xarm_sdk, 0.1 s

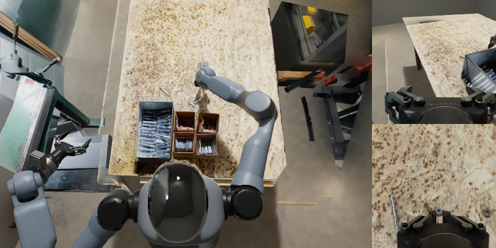R 683 -132 12, 34 0 -94, 2 -100 0, 12. L 307 448 272, 77 -32 -56, -39 -92 -1, 103. Camera 21 -11 1248, 32 -2 -95, -3 -100 1
right.set_servo_cartesian([683.0, -131.6, 11.5, 179.9, -20.0, 1.1])
right.set_gripper_position(98)
left.set_servo_cartesian([307.0, 447.8, 271.5, -178.6, -56.0, -24.1])
left.set_gripper_position(850)

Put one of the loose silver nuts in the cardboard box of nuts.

right.set_servo_cartesian([677.3, -129.7, 17.4, 179.8, -19.9, 1.1])
right.set_gripper_position(0)
